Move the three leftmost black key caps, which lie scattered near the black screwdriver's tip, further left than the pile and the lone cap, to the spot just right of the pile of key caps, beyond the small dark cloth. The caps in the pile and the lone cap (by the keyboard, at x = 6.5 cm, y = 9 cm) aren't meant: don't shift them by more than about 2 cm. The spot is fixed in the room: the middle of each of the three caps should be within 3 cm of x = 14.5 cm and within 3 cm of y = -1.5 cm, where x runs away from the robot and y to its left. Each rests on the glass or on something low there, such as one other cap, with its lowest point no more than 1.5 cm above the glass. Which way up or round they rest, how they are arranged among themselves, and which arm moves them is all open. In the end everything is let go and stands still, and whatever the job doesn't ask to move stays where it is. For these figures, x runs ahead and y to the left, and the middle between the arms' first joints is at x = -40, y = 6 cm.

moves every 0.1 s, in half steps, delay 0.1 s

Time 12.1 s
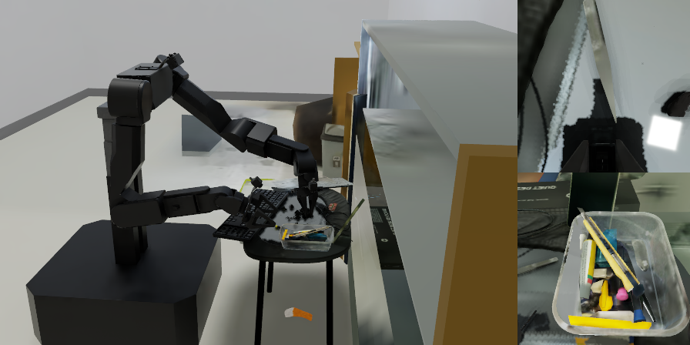C520 R516681637593535490489501401099e394679640 L546697673506590457401500486015e491637746

L500516500
L500510500
hold
hold
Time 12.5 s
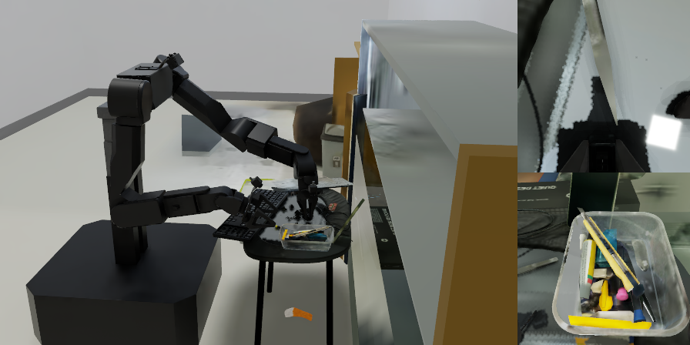C520 R516681637593535490489501401099e394679640 L545700673506590457401499485015e491636745

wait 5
L500502500
L500506498
L500506500500498500514
L498504502500498500512
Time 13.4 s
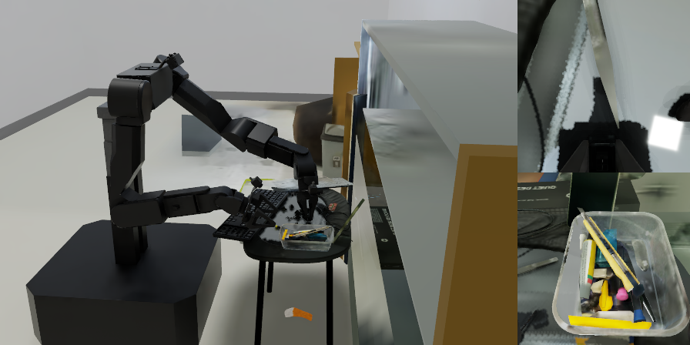C520 R516681637593535490489501401099e394679640 L546700672506590457401500486016e491636745

L498502500500500500510
hold
hold
L496502500
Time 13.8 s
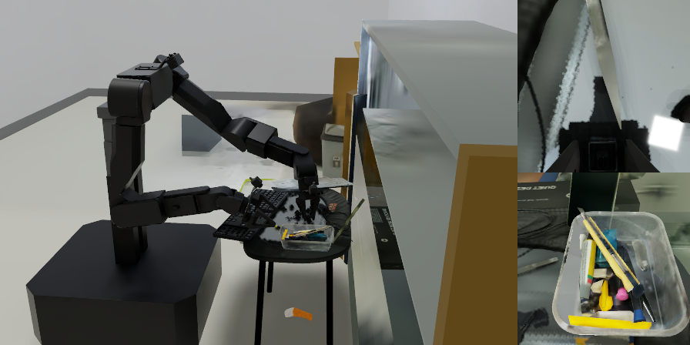C520 R516681637593535490489501401099e394679640 L546700673507590457401500485026e491636745

L496480500
L498458500
L503442508492502499500
L510446535492504499500
L518472568494504501500
